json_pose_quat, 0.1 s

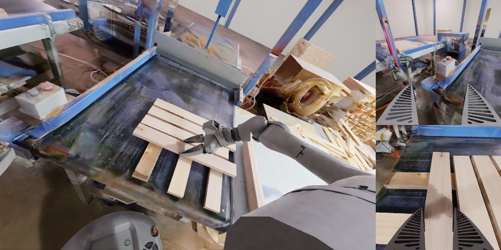R 381 -331 40, 33 52 -79, 83 -56 -1, 69. L 350 253 194, 93 -2 -38, -2 -100 0, 119. Base. Head -29 51. Camera 68 -4 613, 54 -48 -69, -35 -87 33
{"right": {"position": [0.381, -0.331, 0.040], "rotation": [0.158, -0.835, -0.444, -0.284], "gripper": 0.069}, "left": {"position": [0.350, 0.253, 0.194], "rotation": [0.007, 0.830, -0.008, 0.558], "gripper": 0.119}, "base": [0.000, 0.000, 0.000], "head": [-0.500, 0.886]}

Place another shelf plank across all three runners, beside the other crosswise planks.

{"right": {"position": [0.381, -0.332, 0.034], "rotation": [0.155, -0.834, -0.447, -0.283], "gripper": 0.028}, "head": [-0.500, 0.884]}
